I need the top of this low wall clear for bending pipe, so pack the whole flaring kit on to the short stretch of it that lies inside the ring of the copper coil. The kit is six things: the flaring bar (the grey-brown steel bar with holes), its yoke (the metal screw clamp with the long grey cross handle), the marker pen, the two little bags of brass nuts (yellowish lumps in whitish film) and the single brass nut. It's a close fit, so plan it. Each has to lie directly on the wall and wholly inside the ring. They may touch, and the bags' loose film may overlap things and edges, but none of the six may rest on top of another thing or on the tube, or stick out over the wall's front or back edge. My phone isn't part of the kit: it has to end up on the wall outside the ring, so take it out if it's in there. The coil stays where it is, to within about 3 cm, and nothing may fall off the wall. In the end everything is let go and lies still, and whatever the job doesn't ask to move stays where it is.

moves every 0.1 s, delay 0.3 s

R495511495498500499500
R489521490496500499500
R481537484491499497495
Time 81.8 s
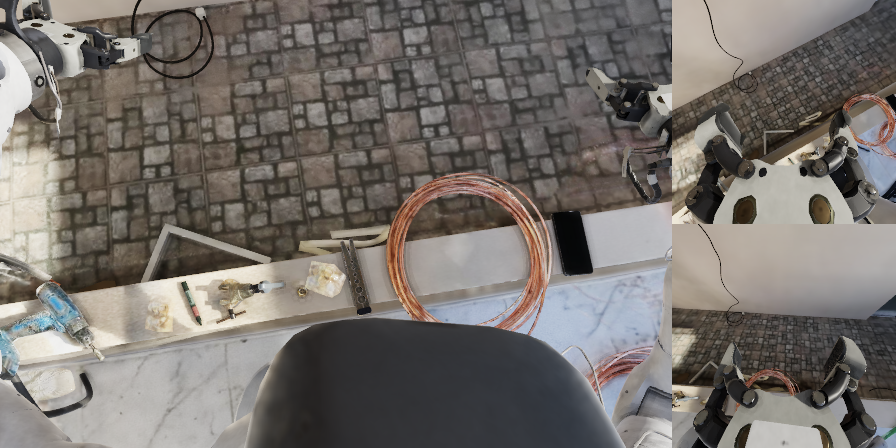C576 R597642345481529594598499520121e613678228 L428639353526559576594501467121e385646247

R477546479488499496495
R474552477485498496494
R473552476484498495500
R473552476484499495494e511494489
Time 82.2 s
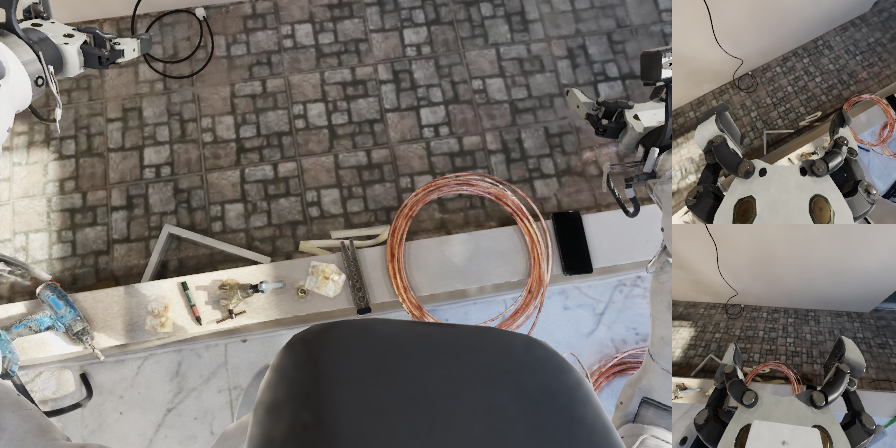C576 R591655339482540590598499520117e613680224 L428639353526559576594501467121e385646247

R472552476483498495495e514490492
R474553475482498494493
R473552475482498495495
R472550476482498495493e506491508
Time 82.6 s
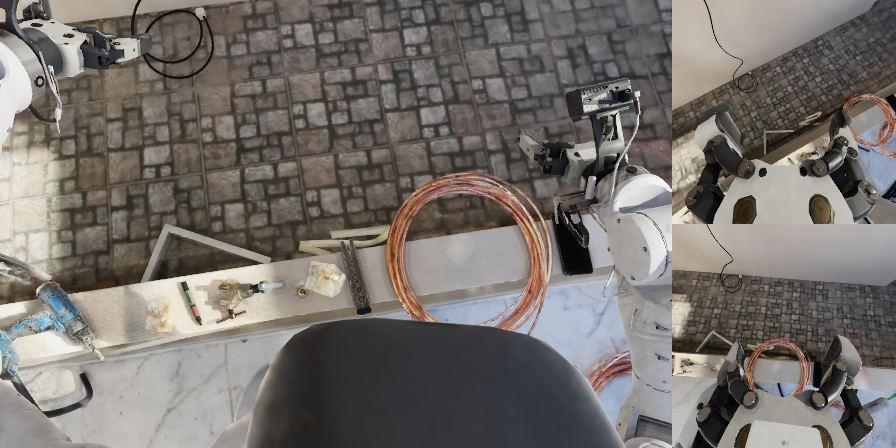C576 R581673331483558580598499521111e614680220 L428639353526559576594501467121e385646247

R472550477482498495495e506489513
R476550477482499494494
R475550476482499495500
R473550476483499497494e492500516
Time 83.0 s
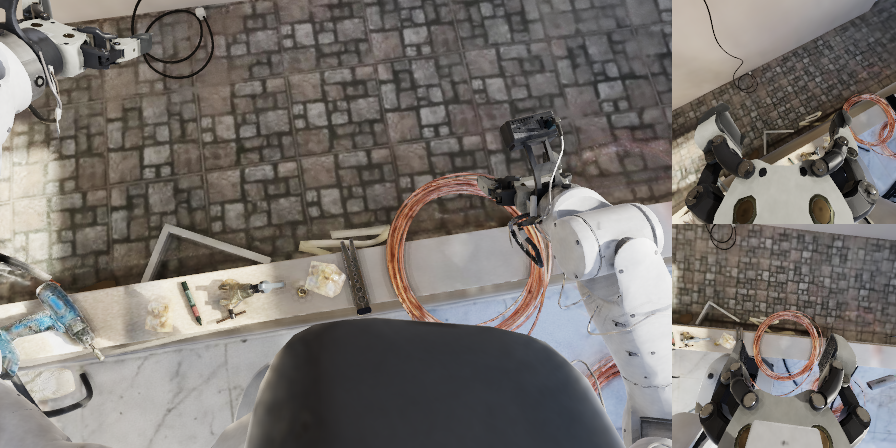C576 R569697320486580559597499524102e615678222 L428639353526559576594501467121e385646247

R473551477484499497495e494497517
R476550478485499496494
R475549477485499496500
R477544479488500497500e489501514
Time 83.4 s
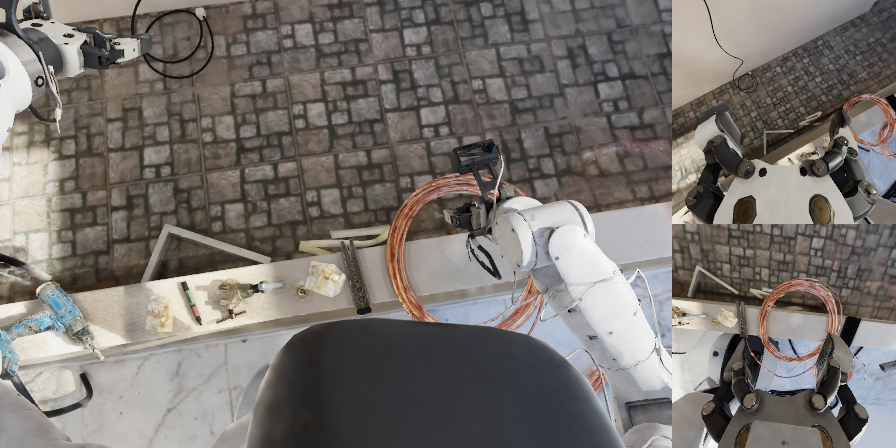C576 R560715312490591540597500524096e613678227 L428639353526559576594501467121e385646247

R480539481491500498500
R485530487496499499500
R487524489
R494514493e502496504
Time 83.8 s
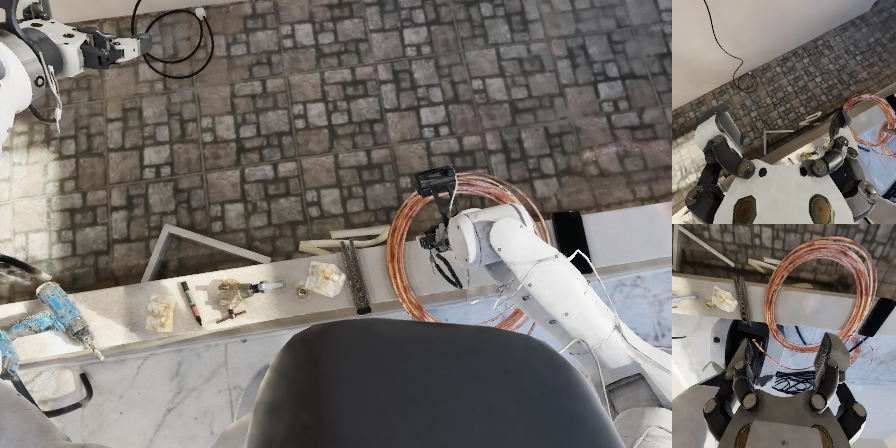C576 R550736302494598521597501524092e609679233 L428639353526559576594501467121e385646247

R498506496e504493506
R503499502
hold
hold
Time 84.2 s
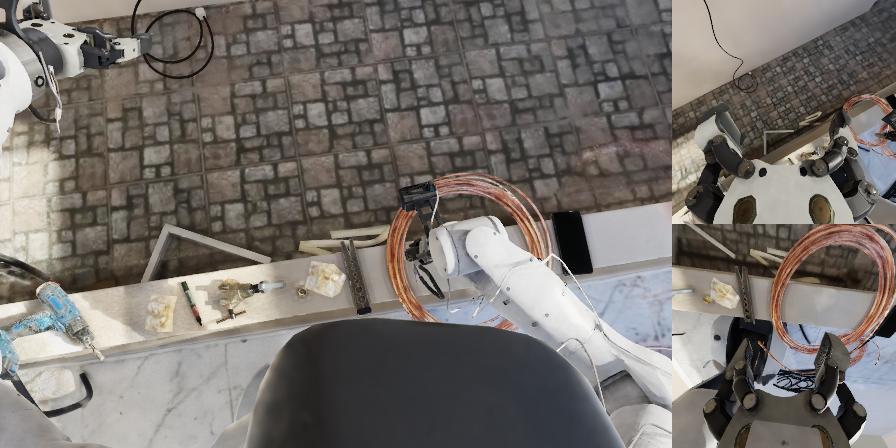C576 R546742300493598520597502525092e608680234 L428639353526559576594501467121e385646247

hold
R492509499500501500494
R484519498500501500494
R473532494500501500485
R467541493501502500488e476514504
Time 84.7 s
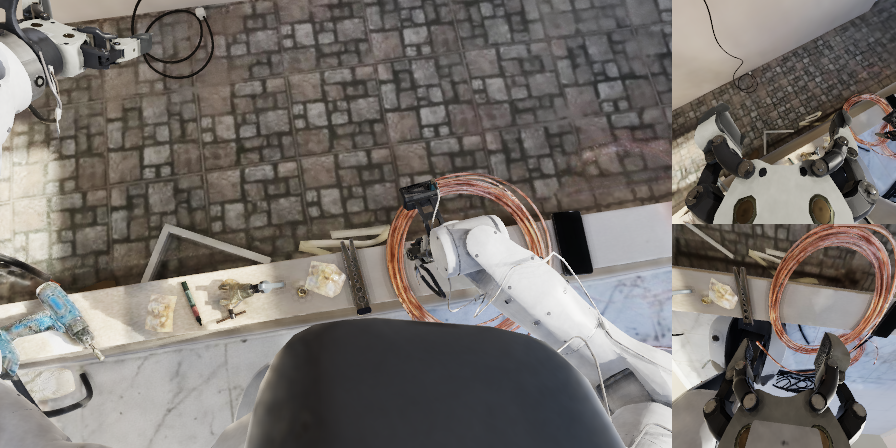C576 R546743300494598521597501524090e606680234 L428639353526559576594501467121e385646247

R463546490501502501478e472516502
R463546491501501500484
R463546491501502500480
R462546490501502501487
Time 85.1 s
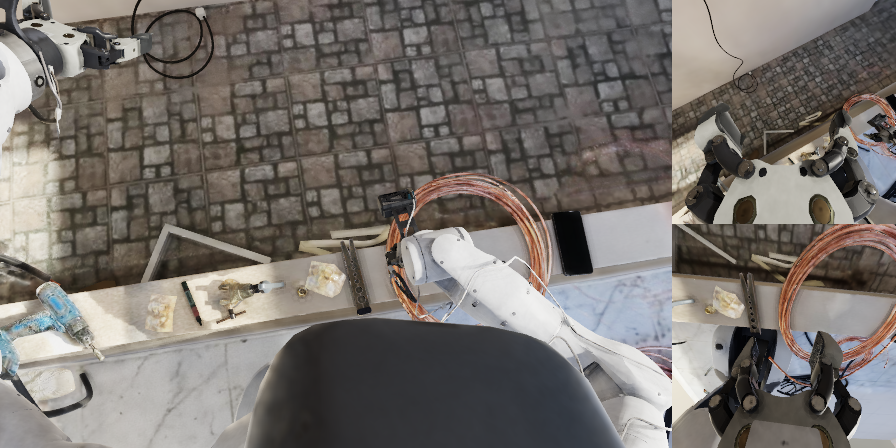C576 R534757299494597523598501521070e597686235 L428639353526559576594501467121e385646247

R467542490500501500492
R471537491
R478528494e468510491
R483522495e474508491
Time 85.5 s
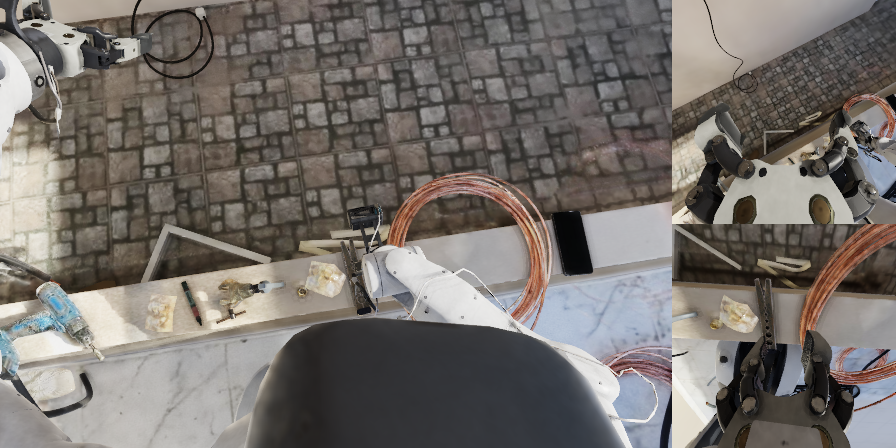C576 R519775297494596526598501519049e583692235 L428639353526559576594501467121e385646247

R490513495
R497504498
hold
hold
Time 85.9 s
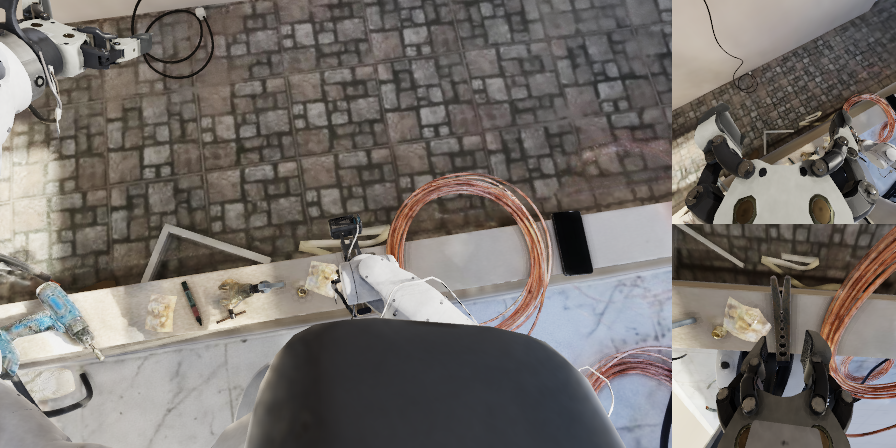C576 R512783296494597525598501519049e574695233 L428639353526559576594501467121e385646247

R499508501
R498516502
R498522501
R498521501
R499518501499500500500
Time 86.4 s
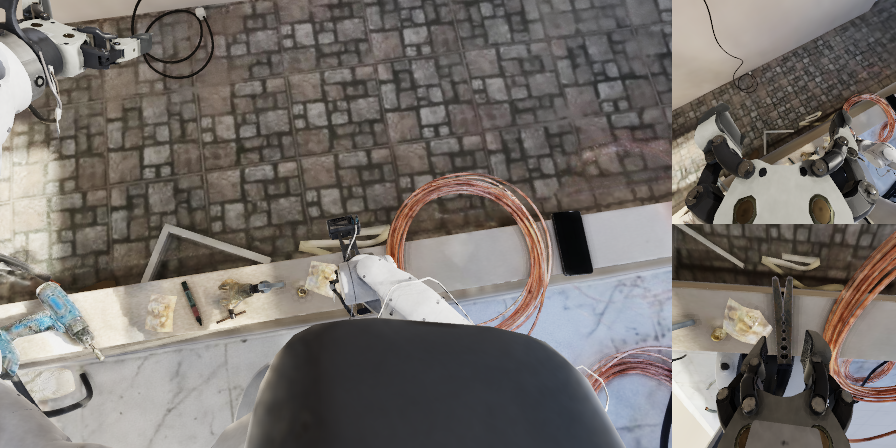C576 R512785297494597526598501520049e571695233 L428639353526559576594501467121e385646247

R499512501
R499509503
R498508503
R499507502
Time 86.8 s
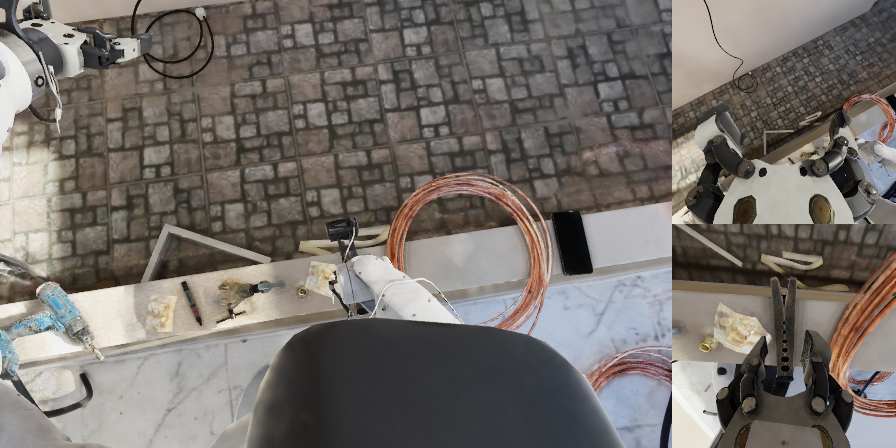C576 R511793297494597525598501520049e566695233 L428639353526559576594501467121e385646247

R499507502
R499505502
R499505502
R499506502
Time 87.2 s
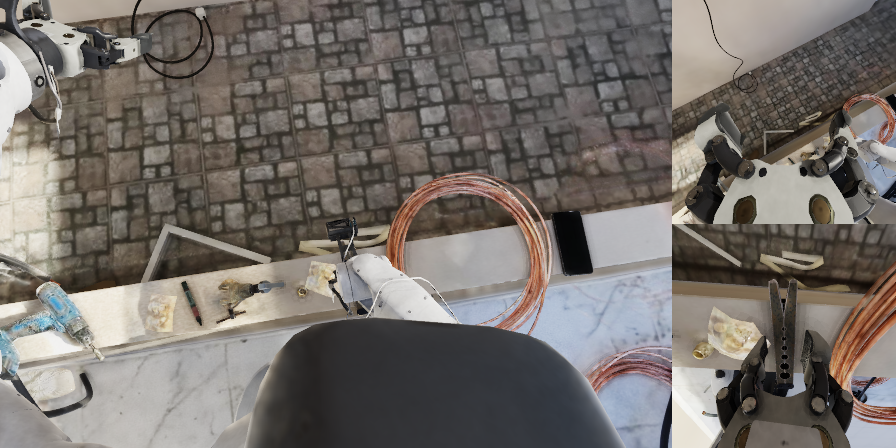C576 R511797298494597525598501520049e563695234 L428639353526559576594501467121e385646247

R499504501
hold
R498499501500500501460
R498499501500500501460
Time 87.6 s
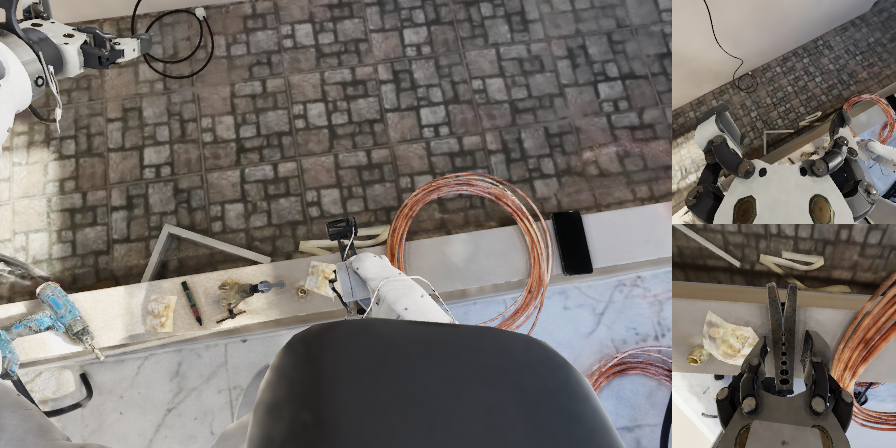C576 R511799299494597525598501520049e561695235 L428639353526559576594501467121e385646247

R499499501500500500464
R500499501501500500466
R500499501501500500466
R500499501500500500466
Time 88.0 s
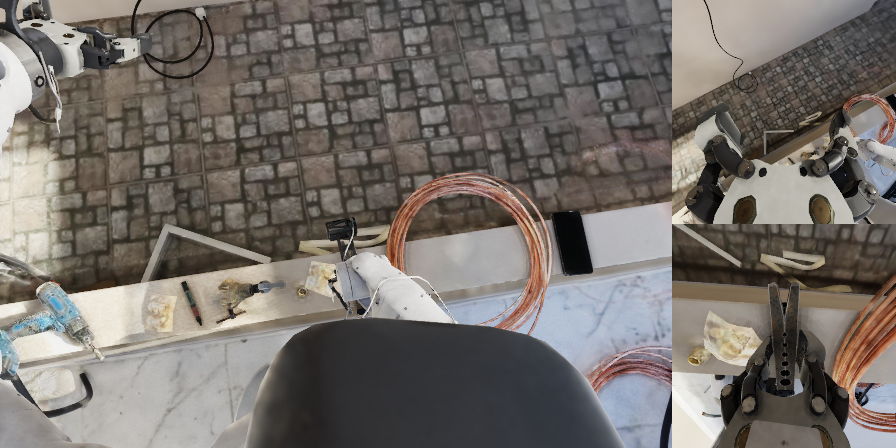C576 R511799299494597524598501520034e561695235 L428639353526559576594501467121e385646247

hold
hold
hold
hold
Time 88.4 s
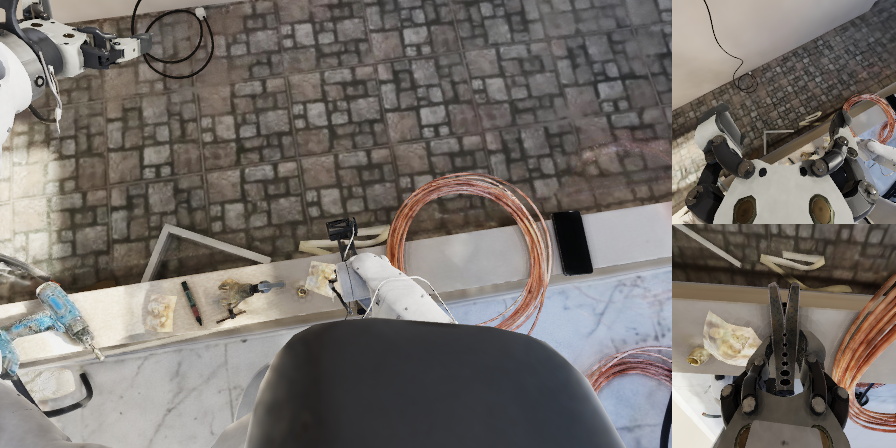C576 R511799299494597525598501520034e562695235 L428639353526559576594501467121e385646247

R499489500
R499479500
R496462501
R494450499
R495441500
R498437502502498502490
R509438503503493502490
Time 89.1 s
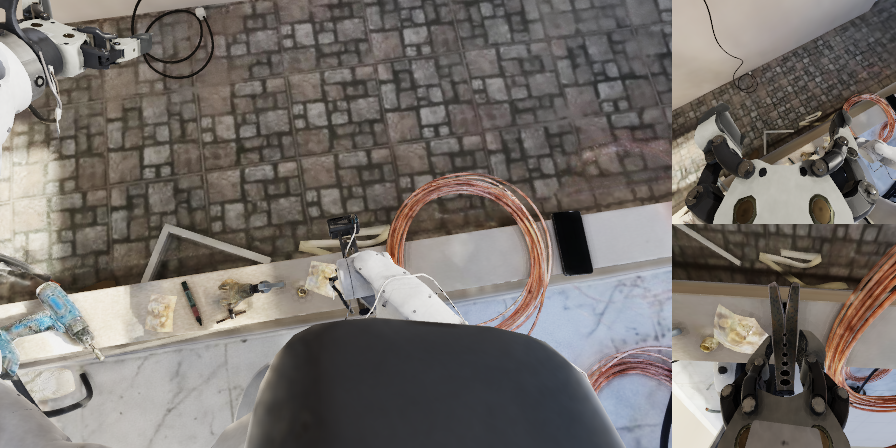C576 R512786298495597523598500519034e570694235 L428639353526559576594501467121e385646247

R517440502502487501490e539488507
R532449503502481500490e547483504
R540456504502478501490
R552472503502477500490
